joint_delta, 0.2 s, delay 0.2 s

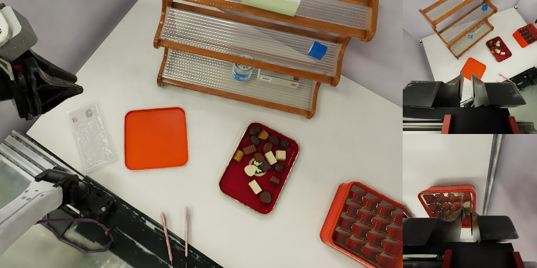R joints -22 121 107 -59 -7 -23, 414 -475 111, 32 1 -95, 0 -100 -1, 14. L joints 15 54 88 -71 36 24, 207 283 372, 80 -36 -48, -40 -92 1, 20. Camera 150 -1 762, 24 14 -96, 53 -85 1

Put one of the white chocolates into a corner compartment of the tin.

R498503485535486479494 L500500500500500500499
